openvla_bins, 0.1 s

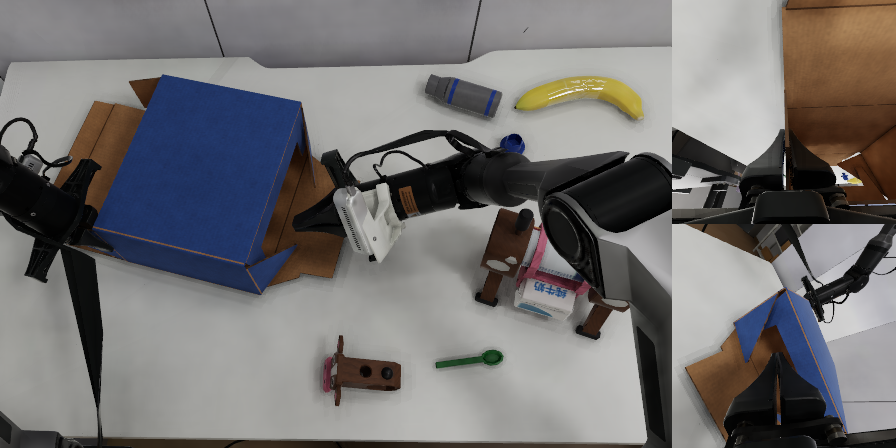R -41 -3 828, -91 23 34, -38 -76 -53, 0. L -312 25 861, 41 45 79, 28 -89 36, 2. Camera 851, -5 -40 -92

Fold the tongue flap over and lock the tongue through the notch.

130 131 129 128 141 133 0 128 127 128 128 129 127 0
